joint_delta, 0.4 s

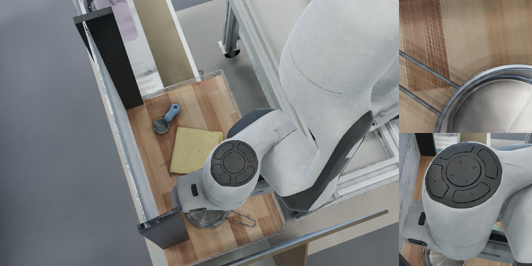R joints 16 13 2 -156 -2 170 -18, 377 129 67, 2 1 -100, 99 -12 2, 35. Camera 467 253 980, -10 -28 -95, -94 33 0

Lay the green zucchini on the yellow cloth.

R538386455413513460878517
